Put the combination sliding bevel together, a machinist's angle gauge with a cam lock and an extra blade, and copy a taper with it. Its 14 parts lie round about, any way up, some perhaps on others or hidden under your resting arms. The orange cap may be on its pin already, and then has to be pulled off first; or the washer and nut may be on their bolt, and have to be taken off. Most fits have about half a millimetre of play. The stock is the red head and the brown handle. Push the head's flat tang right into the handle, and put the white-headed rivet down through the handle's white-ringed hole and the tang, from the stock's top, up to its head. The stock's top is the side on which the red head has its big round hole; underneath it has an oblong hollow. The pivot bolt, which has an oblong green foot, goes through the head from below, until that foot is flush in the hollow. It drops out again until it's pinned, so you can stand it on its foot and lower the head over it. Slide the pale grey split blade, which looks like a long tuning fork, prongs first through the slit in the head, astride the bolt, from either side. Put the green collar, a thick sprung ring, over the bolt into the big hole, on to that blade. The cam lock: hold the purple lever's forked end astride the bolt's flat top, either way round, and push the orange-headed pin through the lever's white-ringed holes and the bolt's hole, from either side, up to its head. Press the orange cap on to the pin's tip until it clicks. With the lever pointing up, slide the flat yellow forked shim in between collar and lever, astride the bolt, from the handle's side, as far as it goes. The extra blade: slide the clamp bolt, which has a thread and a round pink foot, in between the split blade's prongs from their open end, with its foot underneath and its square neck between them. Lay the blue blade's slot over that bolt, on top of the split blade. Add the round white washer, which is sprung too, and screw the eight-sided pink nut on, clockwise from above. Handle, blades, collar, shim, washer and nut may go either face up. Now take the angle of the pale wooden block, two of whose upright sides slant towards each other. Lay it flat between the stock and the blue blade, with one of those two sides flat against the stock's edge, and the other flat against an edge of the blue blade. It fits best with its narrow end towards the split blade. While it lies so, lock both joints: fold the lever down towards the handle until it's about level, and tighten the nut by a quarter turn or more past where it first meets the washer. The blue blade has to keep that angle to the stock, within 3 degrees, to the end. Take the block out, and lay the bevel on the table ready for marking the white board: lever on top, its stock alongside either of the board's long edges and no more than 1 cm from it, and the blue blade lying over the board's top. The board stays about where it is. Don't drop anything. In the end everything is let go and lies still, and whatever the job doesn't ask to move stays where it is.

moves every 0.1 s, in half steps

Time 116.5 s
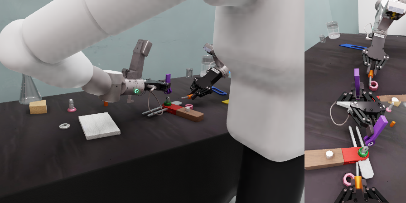C520 R537580489428560466443476579014e640499468 L518567484569520569571500429009e452517367

R482498506511446499490e410528520
R485502506506472499490
R491506505
R500504500
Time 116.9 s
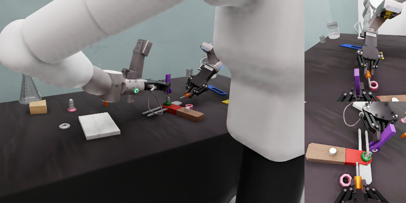C520 R534580490435562456430474566014e630501471 L518567484569520569571500429009e452517367

R502504501
hold
hold
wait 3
R491500511 L502508501
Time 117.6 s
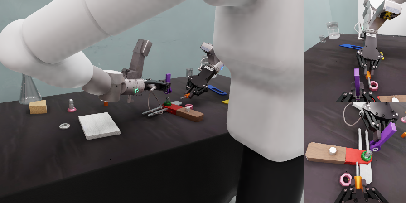C520 R535580490435562456430474567014e630502471 L518567484569520569571500429009e452517367

R484500520499500502490 L500514503
R479498519 L502516501
R487500510 L500512500
R489500507499500502490 L501506498
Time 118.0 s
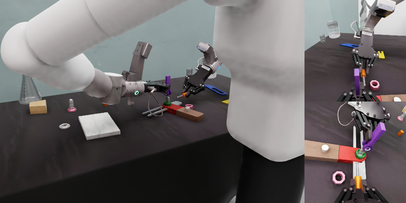C520 R532581494435562456431474567014e625504471 L518569485569519570571500429009e453518368

R489498507 L501504498
R488498508
R488498508499498502490
R488498511
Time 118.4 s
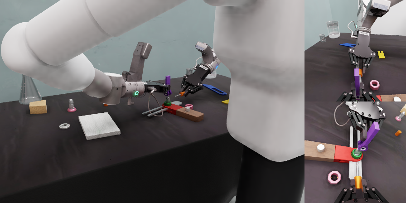C520 R530580495434561456431474567014e622505471 L518569485569519569571500429009e453518368

R490500510
R493500502
hold
hold
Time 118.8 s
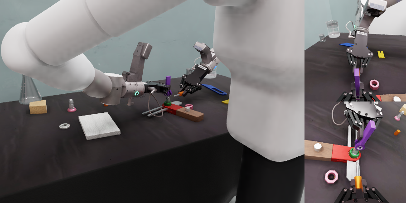C520 R529581497434561456431474567014e620506471 L518569485569519569571500429009e453518368

hold
R494498495
R490498490 L500502500
R487498487
R490498487 L501502498
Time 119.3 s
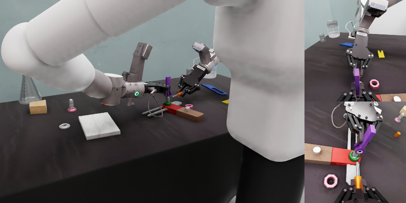C520 R527581495434560455431474567014e620506471 L518570485569519569571500429009e453518368

R490496490 L501502498
R490498490 L500504500
R493498492
R498498496 L500506500
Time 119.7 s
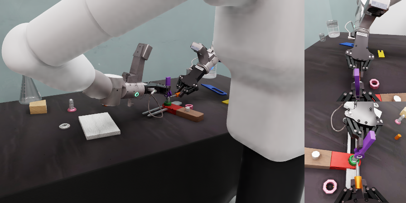C520 R526580493434560455431474567014e620505471 L518570485569519569571500429009e453519368

L501512498
L501514498
L500514500
L500514500
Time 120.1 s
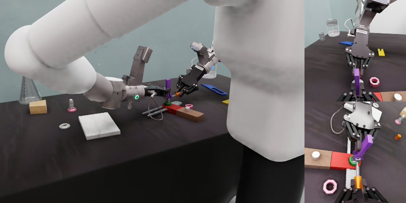C520 R526580493434560455431474567015e620505471 L518573485569519569571500429009e454520369

L498516499
L500510500
hold
hold
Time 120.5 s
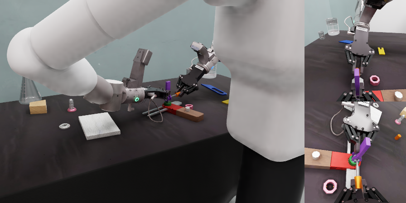C520 R526580493434561455431474567015e620505471 L518574485569519569571500429009e455520369

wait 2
R497500498
R494500495
R492500491
R490500490
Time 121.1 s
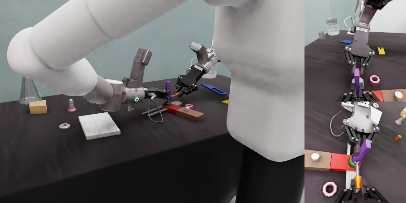C520 R525580492434561455431474567015e620505471 L518574485569519569571500429009e455520369

R489500488
R489498488
R489498488
R489498488
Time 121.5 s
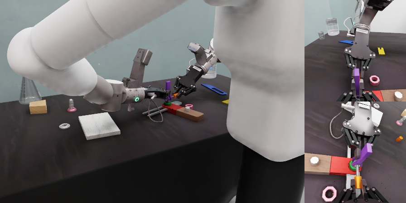C520 R523581490434561456431474567015e620504471 L518574485569519569571500429009e455520369

R489498488
R487496487
R489498488
R489498488
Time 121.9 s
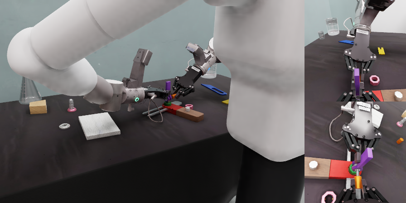C520 R521581488434561456431474567015e620504471 L518574485569519569571500429009e455520369

R487498487
R486496486
R487496487
R487498487
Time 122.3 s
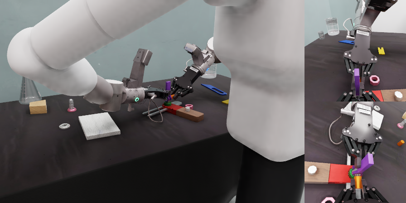C520 R519581486434561456431474567015e620504472 L518574485569519569571500429009e455520369

R491498493
R494498495
R495496496
R495496496
R495498496
R495498496
R497498498
R497498498
R497498498500500503515
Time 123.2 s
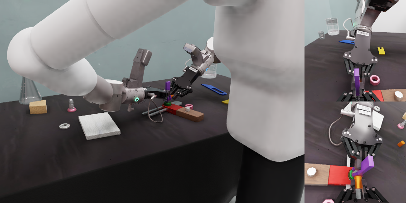C520 R519581486434561456431474567015e620504472 L518574485569520569571500429009e455520369

R497498498500500503515
R500498497499500502511
R505502504
R505504504
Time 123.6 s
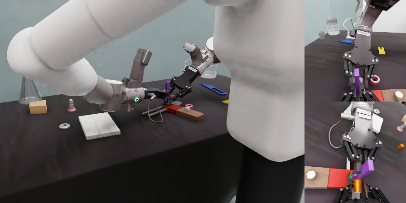C520 R518580485434560455431474567027e620504472 L518574485569520569571500429009e455520369

R503504502
R502502504
R509482507
R516464512
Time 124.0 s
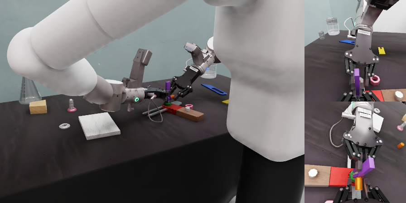C520 R519579486434560455431474567027e621503472 L518574485569520569571500429009e455520369

R516452515
R514450514
R509470507
R502488504
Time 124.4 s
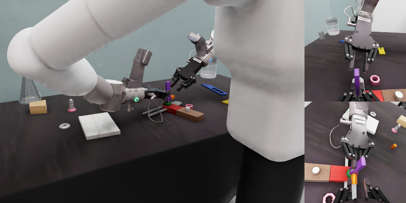C520 R522572488433560456431473567027e625499472 L518574485569520569571500429009e455520369

hold
hold
R522502505512504482512
R547506512523510462511
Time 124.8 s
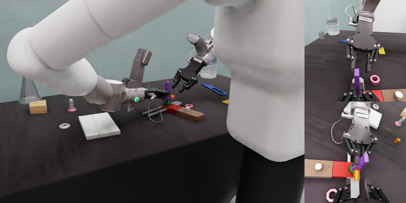C520 R524573489437565459431476568031e626498472 L518574485569520569571500429009e455520369

R564496515529510457507
R573496517529510457500
R582500516529510457500
R585502519529510457500
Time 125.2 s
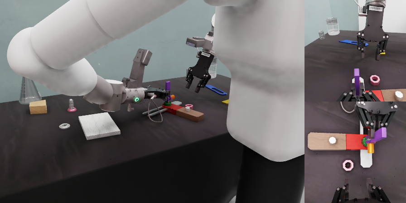C520 R542575493464591482431486571038e634484471 L518574485569520569571500429009e455520369

R586502517528510456500
R588502519528510456500e509470495
R584504516526510457500e500474497
R580506512526510457500
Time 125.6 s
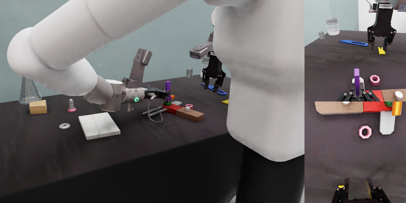C520 R558577497491600501434493574038e636478470 L518574485569520569571500429009e455520369

R574504513528508456500
R567504512526508454500
R548520510520506465500
R529536508513504477500
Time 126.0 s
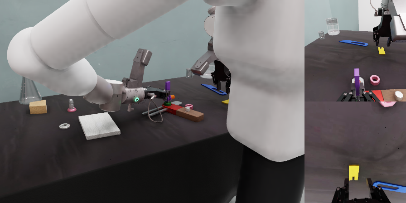C520 R573579501523595520438499578038e626473471 L518574485569520569571500429009e455520369

R516528502506502489500
R507512501
hold
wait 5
R504514501501500498495
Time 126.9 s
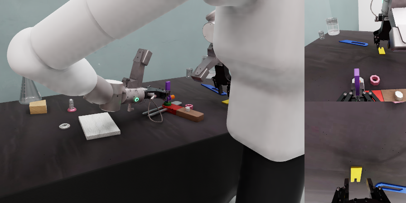C520 R574582501526594522438499579038e624474472 L518574485569520569571500429009e455520369

R506524502501500498495
R506526499
R503518500
R503514500
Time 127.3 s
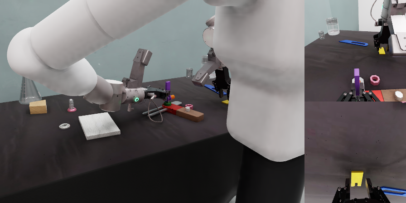C520 R575586501527594522438499579034e623477472 L518574485569520569571500429009e455520369

R502516501
R503516502
R504516501
R503516500
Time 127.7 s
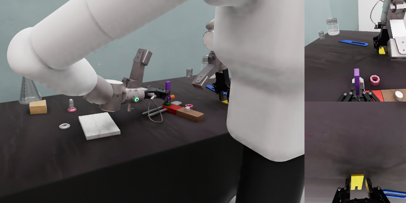C520 R575589502527594522439499579034e623478472 L518574485569520569571500429009e455520369

R501512498e503520502
R500506500e503516502
R500502497
R500500500
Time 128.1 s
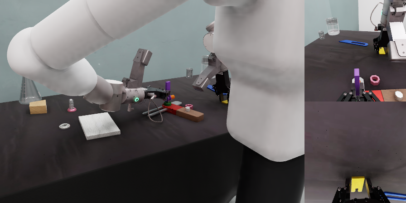C520 R576590502527594522438499579034e623480473 L518574485569520569571500429009e455520369

hold
hold
R498500499498502499466
R498500499498502499466
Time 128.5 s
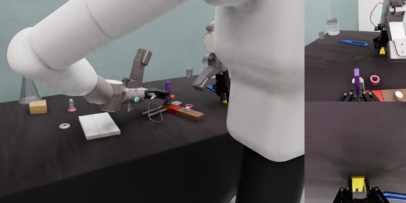C520 R576590502527594521439500579025e623480473 L518574485569520569571500429009e455520369

R497500500500500500476
R500500500500500500476
R501500498500500500476
R500470500
R500440500
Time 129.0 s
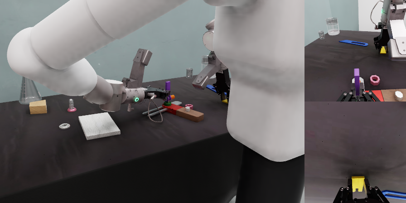C520 R576587501528594521439501579025e624479472 L518574485569520569571500429009e455520369

R496452505
R496482505
hold
hold
R487492487500478500490
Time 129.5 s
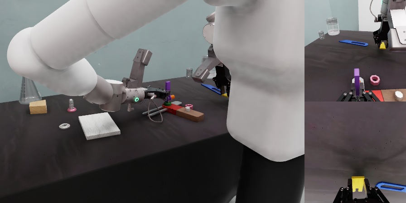C520 R575582501527594522437500577025e625475472 L518574485569520569571500429009e455520369

R472486478500456500490
R461484472500448500490
R458484472500448500490
R452486467500448500490
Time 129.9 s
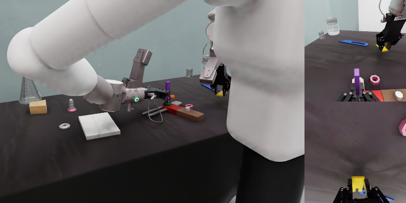C520 R567580496517594530413500550025e624472471 L518574485569520569571500429009e455520369

R449486465502450501490
R446490462501450498490
R444492461501448498490e484498500
R441494461500448500490e486504502
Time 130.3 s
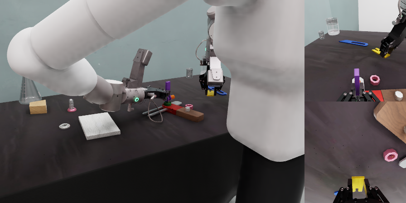C520 R555578488505594535401500514025e620469471 L518574485569520569571500429009e455520369

R441498455499450502490
R442500457500448500490
R442502457500448500490
R446502462500450500490e480510502
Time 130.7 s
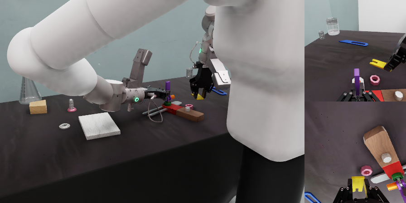C520 R545578480493594534402499481025e616469471 L518574485569520569571500429009e455520369

R447504463501450498490e485514503
R450508463500450500490
R452510464499450502490
R460512473500450500490
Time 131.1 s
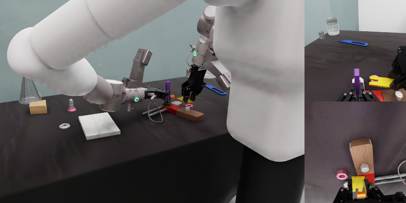C520 R533579472479594527419499441025e612470471 L518574485569520569571500429009e455520369

R466514478501450498490
R483510489501472498490e498514503
R496504499e505516504
hold
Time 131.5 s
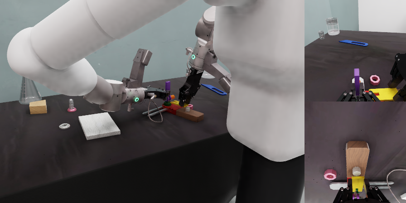C520 R530581469475594524430500428025e611472471 L518574485569520569571500429009e455520369

hold
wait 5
R499504504
R498508509
R498506506
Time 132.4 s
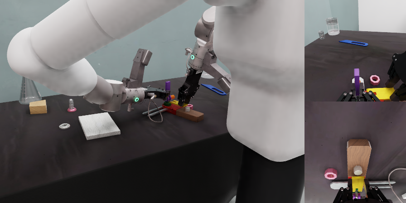C520 R529581471475594524430500428025e611473471 L518574485569520569571500429009e455520369

R499508502
R500510500
R498508503e502516504
R495504506e503516502
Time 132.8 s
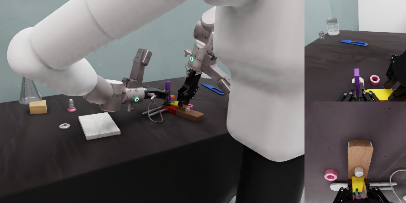C520 R529583471475594524431500428025e611474472 L518574485569520569571500429009e455520369

R496500502
hold
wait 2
R497500500
R493500502
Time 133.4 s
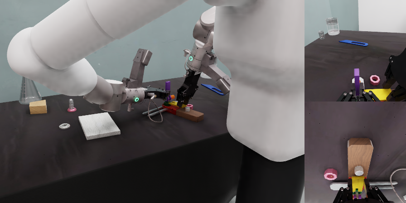C520 R528583472475594524430500428025e611475472 L518574485569520569571500429009e455520369

R491500505
R489502507
R488502508
R488500511
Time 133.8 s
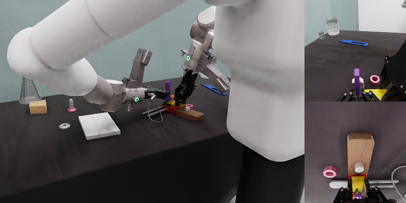C520 R526583474475594524430500428025e609475472 L518574485569520569571500429009e455520369

R490500510
R490500510
R488500511
R488500511
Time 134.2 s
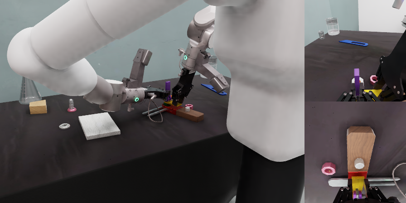C520 R524583476475594524430500428025e608476472 L518574485569520569571500429009e455520369

R488502511
R488502511
R494500508
R496500505
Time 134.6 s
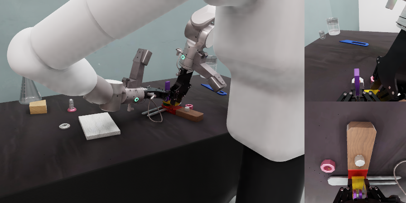C520 R523583477475594524431500428025e607476472 L518574485569520570571500430009e455520369

hold
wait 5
R498500503500502500515 L501500498500500500514
R498500503500502500515 L501500498500500500508
R498500503500500500512 L501500498500500500505
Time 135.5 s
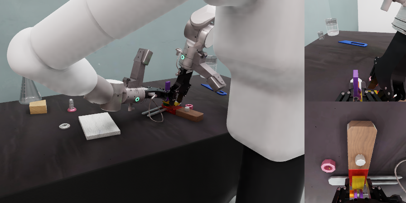C520 R523583477476594524430500429036e606476472 L519574485570519569570500429017e455520369

L494502501
L496502502
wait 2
R510494490 L491488493
R519488482 L486478486
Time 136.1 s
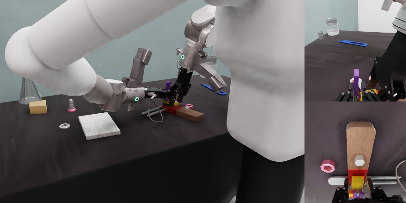C520 R523582476475594524430500428038e607476472 L518573483570520569571500429016e454520368

R522486479 L484474488
R514492488 L490482497
R510494490 L491484498
R512492489 L491484495
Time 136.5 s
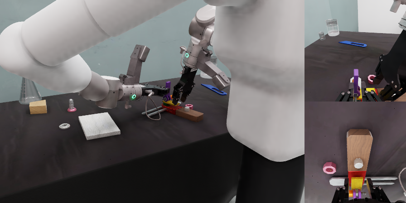C520 R526580474475594524430500428038e610474472 L516571481570520569571500429016e452518366

R513492487 L491482495
R513492490 L492482497
R513494490 L491482498
R512494489 L490482497
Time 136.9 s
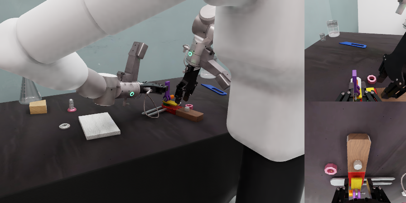C520 R528579472475594524430500428038e611473472 L515568480570520569571500429016e451516364

R509496492 L491486498
R505498497 L496492502
L498494503
L499494502
L499494502
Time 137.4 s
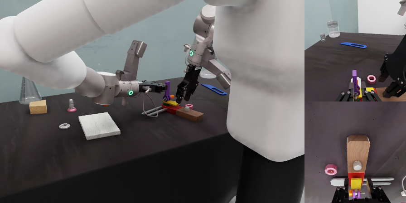C520 R528579471475594524430500428038e612473472 L514567480570520569570500429016e450516363

L498494503
L498496503
hold
hold
hold
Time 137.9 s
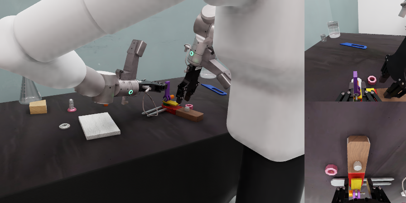C520 R529579471475594524430500428038e612473471 L514567480569519569571500429016e450515363

L486506502501512518511
L473510502501524537511
L460506512504526544508
L460504514502526545500
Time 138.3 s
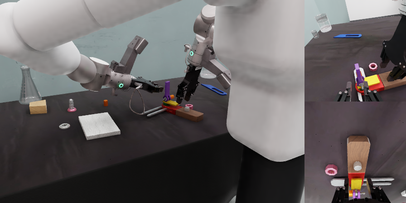C520 R529579471475594524430500428038e612473471 L509569480573537558556516419027e449510367

L458504515502526545500
L454502517504528544500
L451506517502526545500
L449506519502526545500
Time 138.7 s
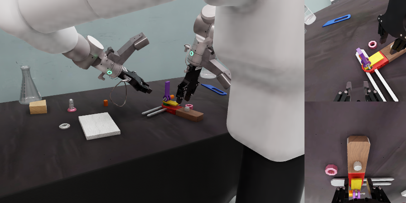C520 R529579471475594524430500428038e612473471 L499571482567560544530532410027e449502375

L449506516501528544500
L447506519502528545500
L447506519502526545500
L445508518501526544500
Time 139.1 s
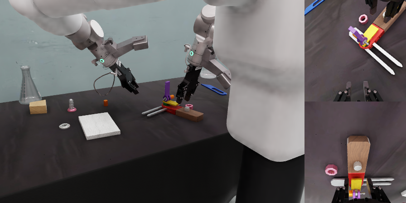C520 R529579471475594524430500428038e612473471 L488573485551580532500537407027e453495384

L446508516501528544500
L445508518502528545500
L448506517502528545500e522484533
L449508516501528544500e522486530
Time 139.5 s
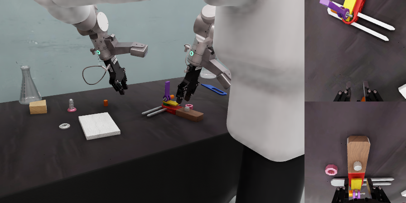C520 R529579471475594524430500428038e612473471 L476576487528593524469533411027e457491392

L455506515500526541500
L453506514501526544500
L457506512501528544500
L460506512501530544500
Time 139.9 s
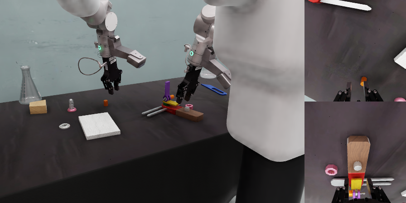C520 R529579471475594524430500428038e612473471 L467577490505597522446521418027e461488397

L464506510501528544500
L470506509501528544500
L480522509499522533500
L487540507498514522500
